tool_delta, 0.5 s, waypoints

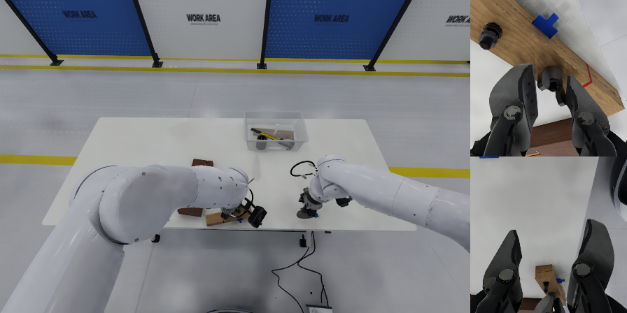R 244 719 250, -7 100 1, -1 1 -100, 53. L -20 762 250, 1 100 0, -54 0 -84, 25. Camera 808, -1 83 56, 100 1 0

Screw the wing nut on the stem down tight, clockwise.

R500500500500500500501 L500502499499499570499
